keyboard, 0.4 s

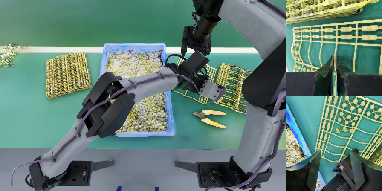R 202 438 397, 1 97 25, 98 3 -17, 58. L 254 533 304, 76 65 8, -38 54 -75, 4. Camera 553, -1 90 43, 100 1 0

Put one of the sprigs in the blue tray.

R> d9 f22 k2 q3 l3 L> x4
